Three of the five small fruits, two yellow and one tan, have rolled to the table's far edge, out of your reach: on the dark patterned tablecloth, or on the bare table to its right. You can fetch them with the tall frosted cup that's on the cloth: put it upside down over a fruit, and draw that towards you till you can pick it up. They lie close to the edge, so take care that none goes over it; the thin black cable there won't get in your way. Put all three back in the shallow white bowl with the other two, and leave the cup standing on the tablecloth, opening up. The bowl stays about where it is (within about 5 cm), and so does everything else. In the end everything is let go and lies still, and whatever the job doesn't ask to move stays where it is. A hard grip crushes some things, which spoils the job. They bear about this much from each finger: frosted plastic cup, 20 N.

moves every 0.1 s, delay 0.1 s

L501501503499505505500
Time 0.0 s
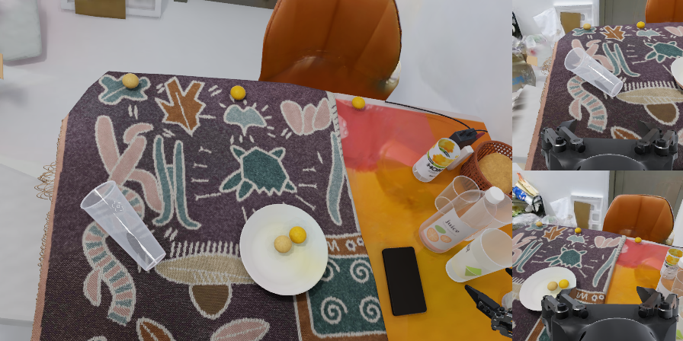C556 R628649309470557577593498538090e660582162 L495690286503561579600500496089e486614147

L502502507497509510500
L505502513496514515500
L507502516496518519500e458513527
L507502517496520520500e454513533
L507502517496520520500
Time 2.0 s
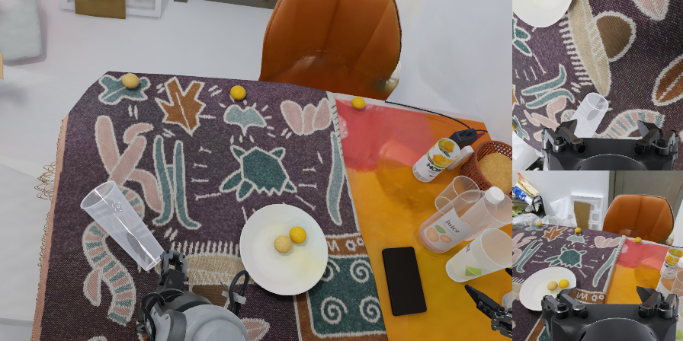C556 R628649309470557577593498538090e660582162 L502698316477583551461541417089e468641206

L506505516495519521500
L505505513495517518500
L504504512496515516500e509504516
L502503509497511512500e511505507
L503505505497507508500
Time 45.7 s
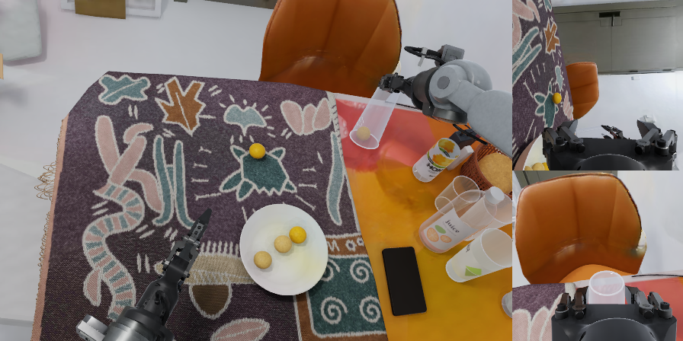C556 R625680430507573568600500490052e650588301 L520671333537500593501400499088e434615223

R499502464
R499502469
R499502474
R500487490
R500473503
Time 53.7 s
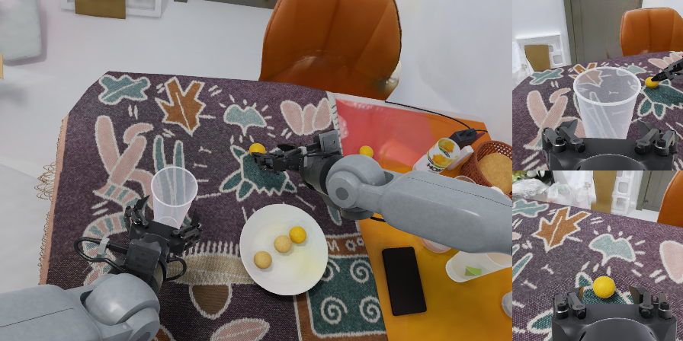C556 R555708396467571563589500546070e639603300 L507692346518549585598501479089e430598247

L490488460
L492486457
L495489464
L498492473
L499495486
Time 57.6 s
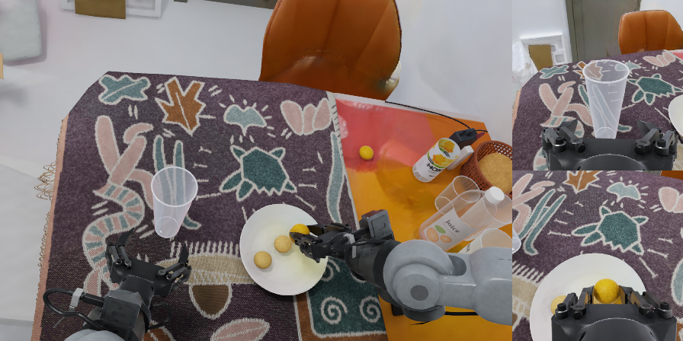C556 R573701339472581552588499548038e668594283 L503687330518549585598500479089e424593238

R508536479
R503534495
R501527498
R499513502501500500514
R499503502501500500514
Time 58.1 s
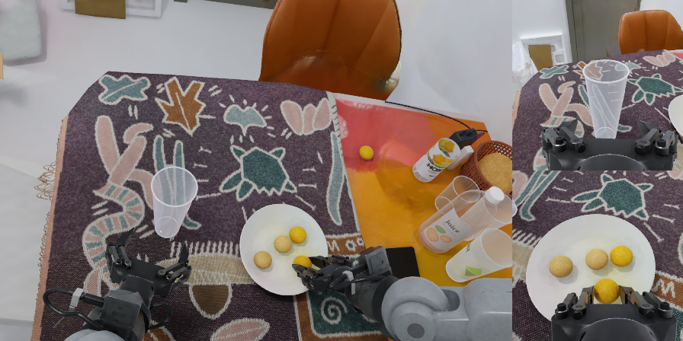C556 R575714333473582551588499548041e668598281 L503687330518549585598500479089e424593238

R500500501500500500511
R501499502
R502483500
R503467497
R512453508501503501500
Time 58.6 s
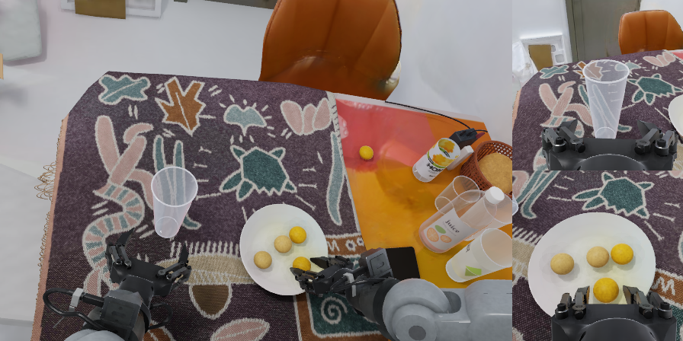C556 R576710331473582550587499548051e670595280 L503687330518549585598500479089e424593238

R521448520501505501500
R535467542502508500500
R541489557502509500500
R547502563502510499507
R546502564502511499507
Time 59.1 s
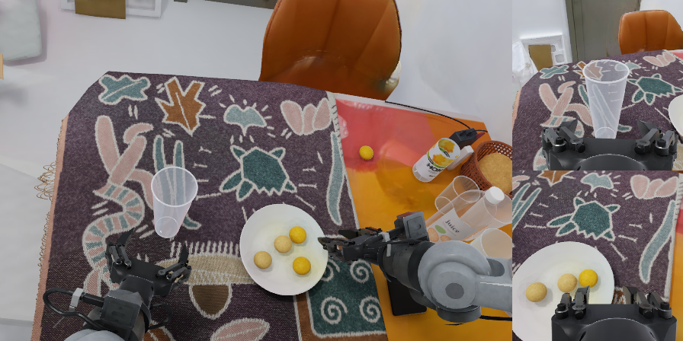C556 R593700352480582553593500536055e675587278 L503687330518549585598500479089e424593238

R545502563501511500507
R543501564501510500500
R544501564502511500505
R542501563502511500500e487509513
R541503561501510500505
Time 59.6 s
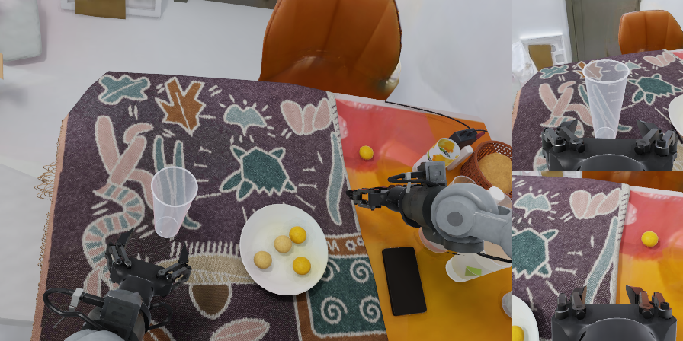C556 R613702382489582556598500519063e671589283 L503687330518549585598500479089e424593238

R540504561501510500500
R534509555501508500500
R525511551501507500500
R513514536501504500500
R502514527
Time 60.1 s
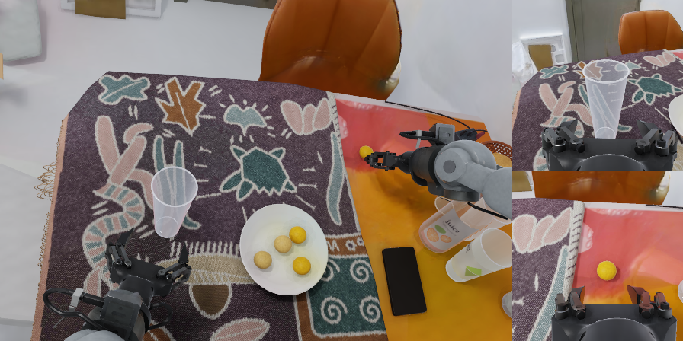C556 R626708403496582557600500508065e662593290 L503687330518549585598500479089e424593238

R499509514
R499504504
hold
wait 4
R500505505
R501512510
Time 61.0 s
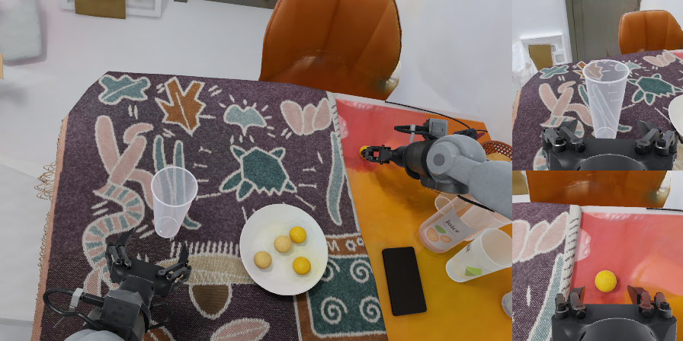C556 R625711408495581558600500508065e654597294 L503687330518549585598500479089e424593238

R500516511500501500494
R500517511499501499494
R498516510499500500488
R499514509500500500488
R500508504500500500488
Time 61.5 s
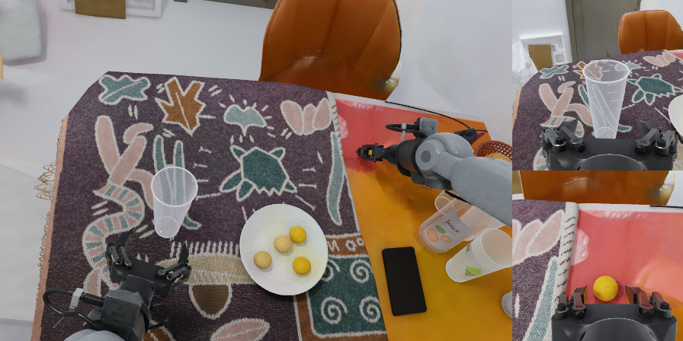C556 R625718412496582558600500507051e647601297 L503687330518549585598500479089e424593238

R499504501500500500488
R500500501500500500488
R501500500500500500488
R500500500500500500488
R500500500500500500488
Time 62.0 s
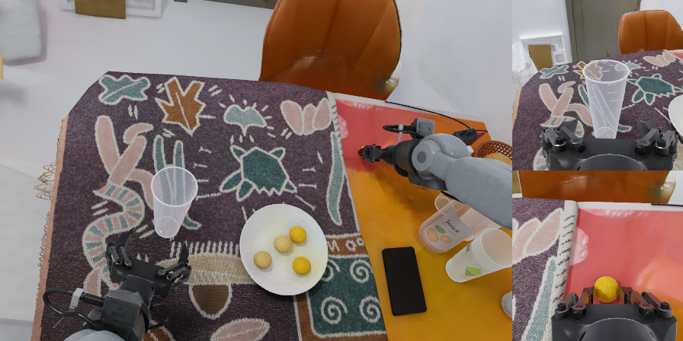C556 R625719413496582558600500507037e646602297 L503687330518549585598500479089e424593238

R500500500500500500488
R500500500500500500494
R497485497500500500494
R494471493500500500494
R478462483501496501504
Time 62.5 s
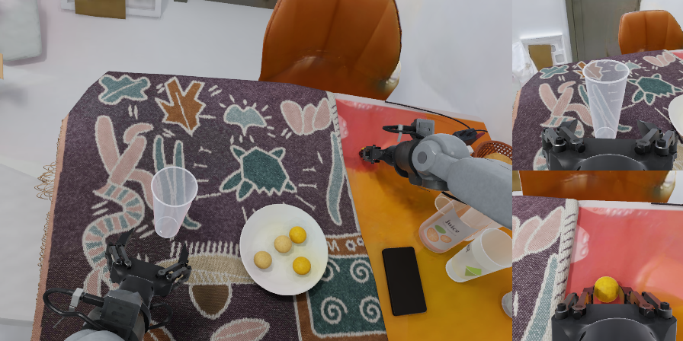C556 R624715410497582557600499508036e650599296 L503687330518549585598500479089e424593238

R466463472501492501500
R454477461500488501500
R451486457500486501500
R449493454500485500500
R449494453500485500500
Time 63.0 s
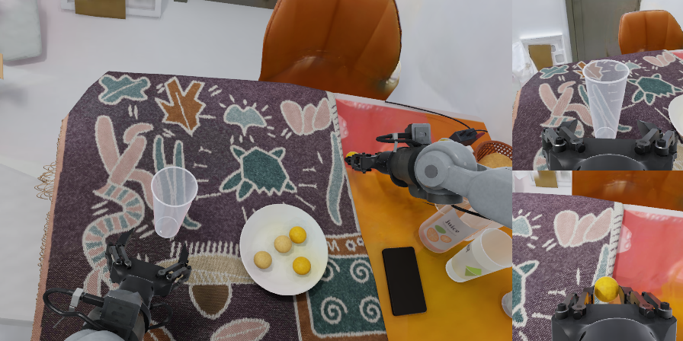C556 R603704392485581556596499528036e662592290 L503687330518549585598500479089e424593238

R448495453500486501500
R448495453500486501500
R448495453499485500500
R447495453499485500500
R447494454500486500500
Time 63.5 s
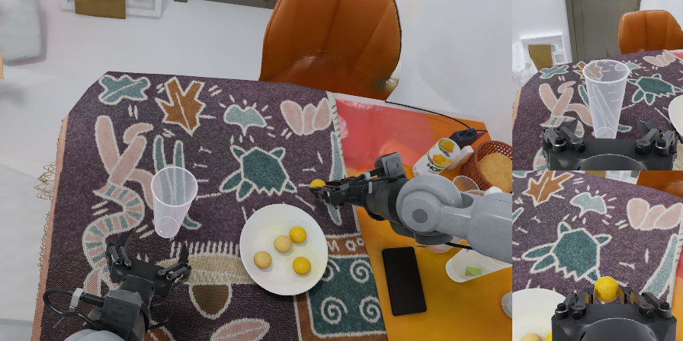C556 R576702366470582549585499553036e664592289 L503687330518549585598500479089e424593238

R446493454500486501500
R446500454500486501500
R450507456500486500500
R466523469499491500500
R483535484499496501500
